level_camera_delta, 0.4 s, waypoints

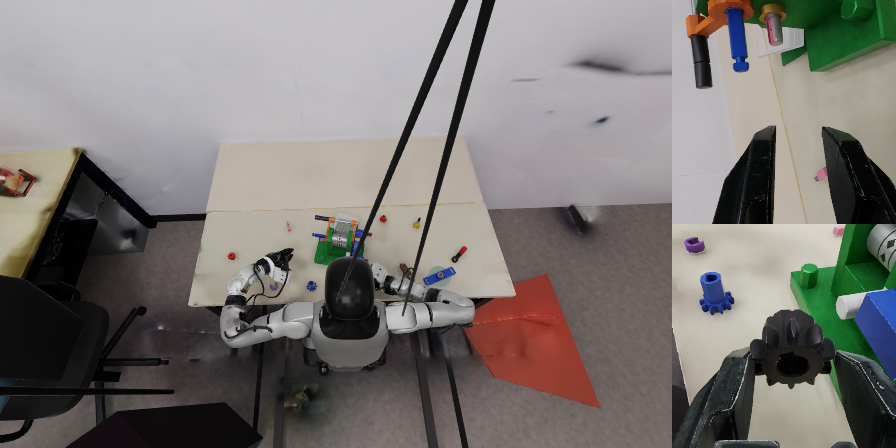R 64 1025 368, -86 36 37, 39 -2 92, 39. L -174 981 433, 64 45 62, -21 88 -42, 22. Camera 1119, -1 87 49, 100 1 0

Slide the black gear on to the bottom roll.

R478536500469512494461 L500499500500501501499
